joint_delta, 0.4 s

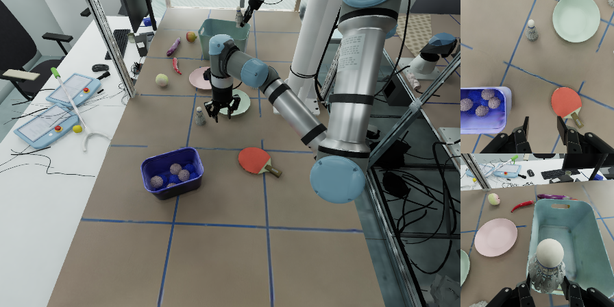R joints 16 -106 151 -90 72 85, 321 -367 276, 48 -6 -87, -12 -99 0, 51. L joints -61 -94 -132 -71 -128 28, 407 457 297, 0 0 -100, -93 -38 0, 52. Camera 369 1119 988, 0 -58 -82, -100 -2 1

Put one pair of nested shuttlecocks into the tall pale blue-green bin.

R576551362528577598460 L500500500500500500501
